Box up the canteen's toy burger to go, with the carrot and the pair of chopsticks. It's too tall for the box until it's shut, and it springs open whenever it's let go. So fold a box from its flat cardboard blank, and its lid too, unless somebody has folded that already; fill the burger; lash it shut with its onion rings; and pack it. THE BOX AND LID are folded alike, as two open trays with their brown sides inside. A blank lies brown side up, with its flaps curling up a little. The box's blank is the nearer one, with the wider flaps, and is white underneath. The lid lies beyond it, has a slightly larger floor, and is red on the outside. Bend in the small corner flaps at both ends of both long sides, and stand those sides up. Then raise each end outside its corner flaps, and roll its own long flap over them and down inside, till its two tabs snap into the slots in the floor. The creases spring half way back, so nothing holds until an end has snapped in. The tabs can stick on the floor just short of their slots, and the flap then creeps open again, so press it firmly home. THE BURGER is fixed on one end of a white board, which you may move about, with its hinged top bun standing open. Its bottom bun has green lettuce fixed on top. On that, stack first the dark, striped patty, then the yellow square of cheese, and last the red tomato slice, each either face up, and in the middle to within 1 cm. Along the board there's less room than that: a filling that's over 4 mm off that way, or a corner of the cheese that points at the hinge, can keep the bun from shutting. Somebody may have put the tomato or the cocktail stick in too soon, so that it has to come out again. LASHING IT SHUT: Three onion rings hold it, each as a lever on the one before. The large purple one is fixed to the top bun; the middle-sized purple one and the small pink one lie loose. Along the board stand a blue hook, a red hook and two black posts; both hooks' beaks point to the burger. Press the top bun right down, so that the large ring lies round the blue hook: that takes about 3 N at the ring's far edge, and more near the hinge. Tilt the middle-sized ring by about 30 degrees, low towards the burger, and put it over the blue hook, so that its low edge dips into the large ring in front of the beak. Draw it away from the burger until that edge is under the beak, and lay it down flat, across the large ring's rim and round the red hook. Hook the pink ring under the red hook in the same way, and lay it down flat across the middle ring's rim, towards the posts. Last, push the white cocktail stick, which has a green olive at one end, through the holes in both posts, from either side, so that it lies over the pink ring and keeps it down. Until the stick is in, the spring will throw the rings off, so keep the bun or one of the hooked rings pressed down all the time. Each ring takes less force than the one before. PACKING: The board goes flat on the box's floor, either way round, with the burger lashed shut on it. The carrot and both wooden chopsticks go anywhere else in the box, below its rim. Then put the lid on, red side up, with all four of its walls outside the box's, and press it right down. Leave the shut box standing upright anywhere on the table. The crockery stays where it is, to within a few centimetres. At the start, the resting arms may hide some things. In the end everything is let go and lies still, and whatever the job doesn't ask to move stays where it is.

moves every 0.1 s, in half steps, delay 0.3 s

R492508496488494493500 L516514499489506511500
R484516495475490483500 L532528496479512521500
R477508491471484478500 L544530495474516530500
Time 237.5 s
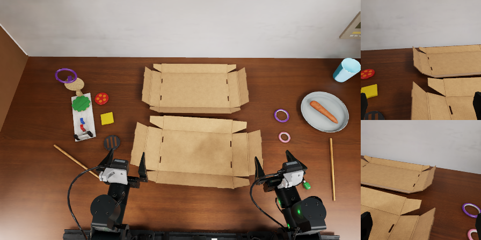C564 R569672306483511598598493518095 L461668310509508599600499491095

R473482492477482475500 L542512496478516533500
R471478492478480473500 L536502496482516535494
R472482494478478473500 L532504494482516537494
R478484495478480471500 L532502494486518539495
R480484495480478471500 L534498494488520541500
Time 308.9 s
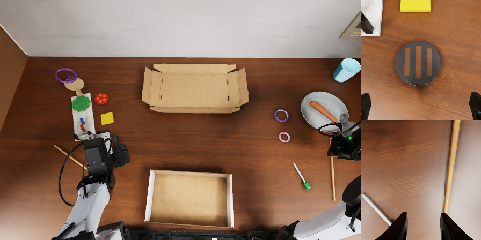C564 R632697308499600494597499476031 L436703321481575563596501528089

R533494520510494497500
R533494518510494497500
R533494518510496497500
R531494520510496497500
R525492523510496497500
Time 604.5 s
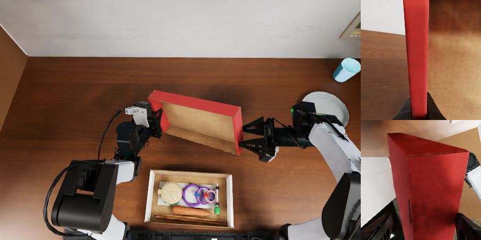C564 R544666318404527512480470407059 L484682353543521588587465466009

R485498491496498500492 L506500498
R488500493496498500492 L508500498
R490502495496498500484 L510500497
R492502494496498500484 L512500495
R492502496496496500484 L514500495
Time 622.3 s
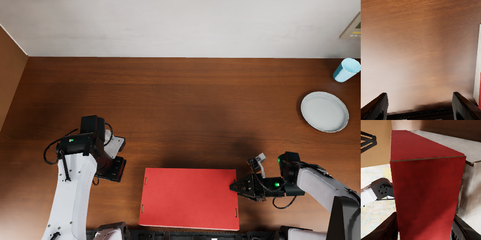C564 R539691280407536500536593493046 L447686294498600501598502482058

R508508498508500494490
R508508500508500494490
R506506498504500494490
R506508500502498494490
R504508500502498494490
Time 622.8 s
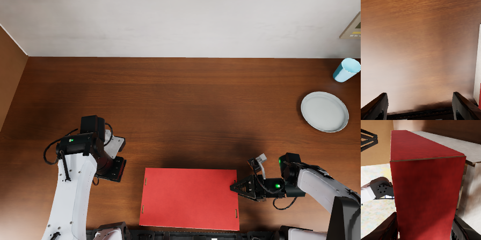C564 R539691280406535501535594497046 L447686294498600501598502482058

R504508500
R504506498
R502506500
R502504500
hold
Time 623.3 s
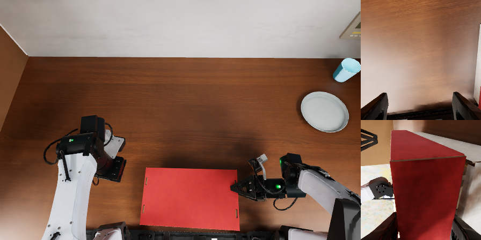C564 R540691280407536502536593498046 L447686294498600501598502482058

hold
hold
hold
hold
R502504500498502502490
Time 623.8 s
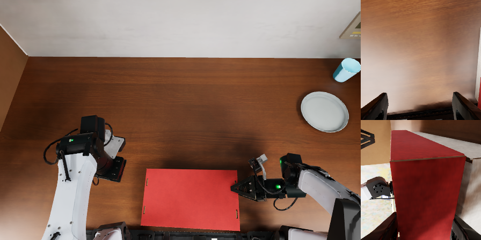C564 R540692279407537501537593498046 L447686294498600501598502482058

R506510500498502506490
R508514498496504508490
R508516498497504510490
R504516498497502510490
R502518496497502512490
R502516496499502510490
R500516498499502510490
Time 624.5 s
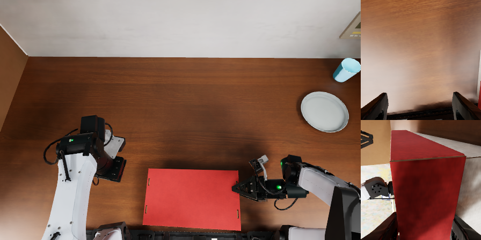C564 R542695280407536502536593498046 L447686294498600501598502482058

R500516498499502510490
R500516496499502510490
R498510498500502508490
R498504498500502506490
hold
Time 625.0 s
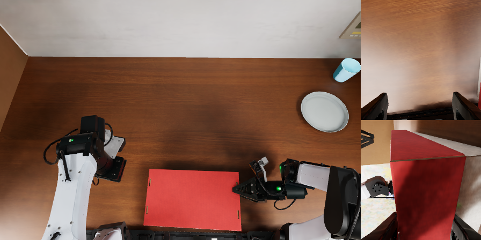C564 R542698279405532502532595498046 L447686294498600501598502482058

hold
hold
hold
hold
hold
hold
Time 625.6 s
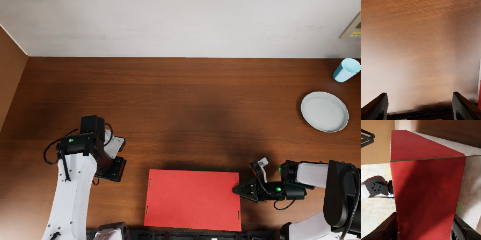C564 R542699279405531502531595499046 L447686294498600501598502482058

hold
hold
R498498498
R498498500
hold
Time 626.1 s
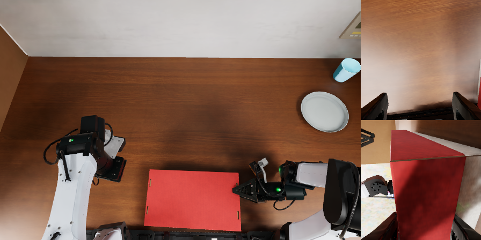C564 R542699279405530502530595500046 L447686294498600501598502482058

R498496500
R498496500
R498496500496502502517 L527500490
R498496500496502502517 L555498481
R498496502498502502511 L576498470
R500496506 L552500471500490500500
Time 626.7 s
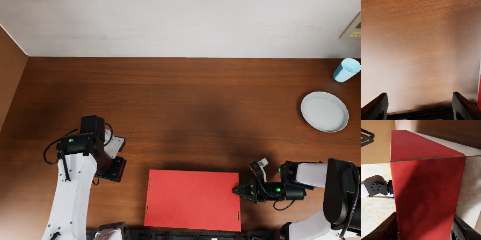C564 R542700279405530502530595500049 L448686294498600501598502481058

R500496504 L550504467498486500500
R500498504 L560506465498488500500
R500498504 L574504458498490500500
R500498504 L548504467498486500500
R518498503 L546506467498484500500
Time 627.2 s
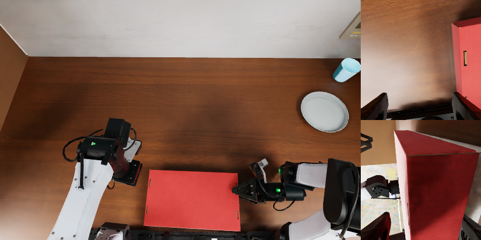C564 R542699279405530502530596498062 L461684291497600501597503477058

R538498502 L556506465498486500500
R552504505510498497500 L570506460498488500500
R540512506520492493500 L546504471498484500500
R540506498521486489500 L549506475498484500500
R546496493515486489500 L561506476498486500500
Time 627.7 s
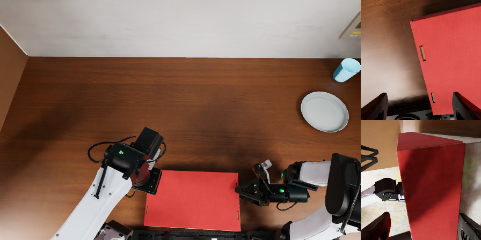C564 R545697279403526505525596488062 L475684285497600502597503475058

R556494495515486489500 L577504474498488500500
R542502492516486491500 L555500489500486498500
R547492487514484491500 L558502497502484496500
R557474485510484491500 L570506498502488496500
R569466488513486489500 L588510497502490496500
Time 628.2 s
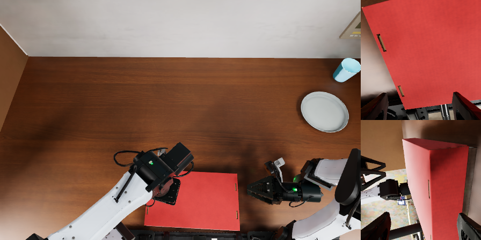C564 R555695280404526508526596492062 L488685278495600499597505477058

R551482485515484489500 L560508499502490498500
R529496484515482487500 L558512499502490498500
R513504483511482489500 L566516500502490496500
R507502488509484489500 L556538501502492496500
R507502490508486492500 L530550500500492498500
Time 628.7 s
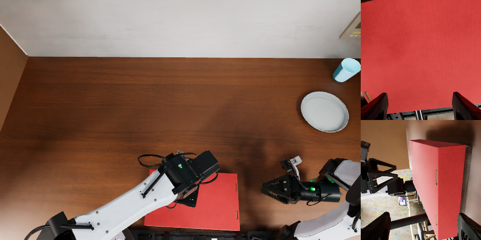C564 R563689280404525508524597492062 L500687277495600500598505479058

R508502492508488492500 L508542498498494500500
R508502494506492494500 L492546492496496506500
R504500496504494496500 L492546492496496504500
L490538493
L489536491
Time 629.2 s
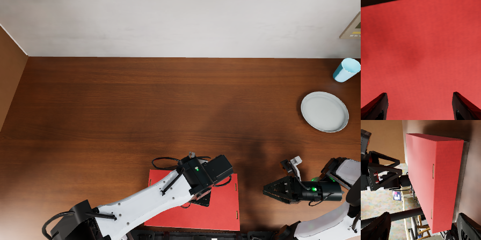C564 R564689278404528504528596497062 L509693278498600502598502481058

L492534492
L490536493
L489528491
L490528493
L492528492
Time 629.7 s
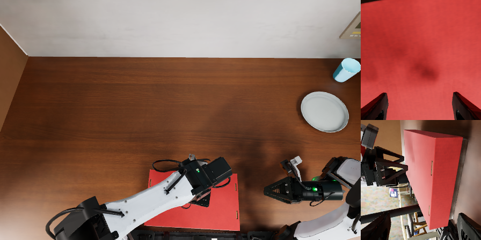C564 R565689278404529502529596498062 L510698278498600501598502482058

L490532493
L488532493
L490526493
L488520493
L490516493
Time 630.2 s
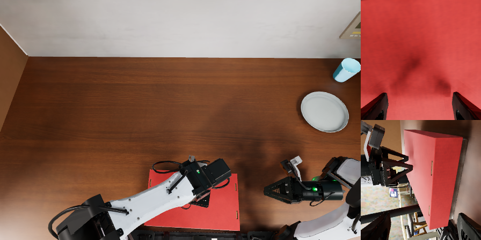C564 R565689278404529502529596498062 L510701278498600501598502482058

L490516493
L490516493
L490516493
L490516493
L490516493
L490514493
L490516493
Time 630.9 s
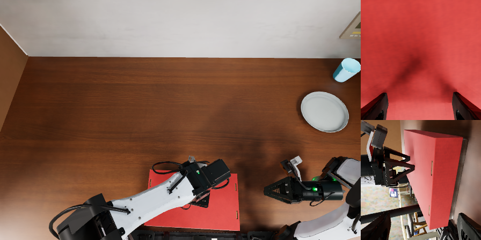C564 R565689278404529502529596498062 L509702278498600501598502482058

L490516493
L490516493
L490516493
L490484495
L490452495
L495426510
L518404533506500492500
L521398549507500488500
L515398559505500490500
L511428545506502492500
L510462527504504494500
